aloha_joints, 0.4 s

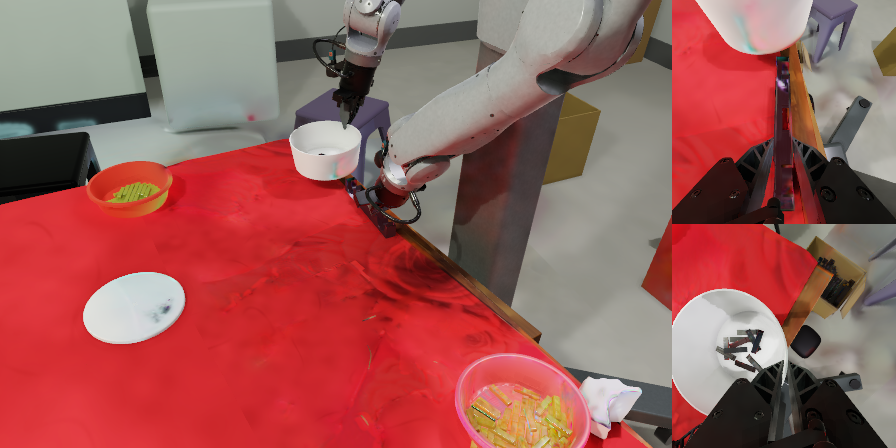R joints -136 -40 76 -97 111 -3 -35, 99 -373 109, 16 -11 -98, -86 -50 -8, 3. L joints 69 -91 6 -40 -11 8 -16, 154 -147 24, -5 -53 -85, -100 9 0, 21. Camera 682 623 683, -39 -70 -59, -87 49 0
[1.207, -1.589, 0.098, -0.695, -0.199, 0.143, -0.279, 0.26, -2.376, -0.706, 1.334, -1.696, 1.930, -0.051, -0.607, 0.03]

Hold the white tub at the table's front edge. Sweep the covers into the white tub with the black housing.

[1.207, -1.589, 0.098, -0.695, -0.199, 0.143, -0.279, 0.19, -2.122, -0.722, 1.309, -1.592, 1.968, 0.070, -0.710, 0.00]
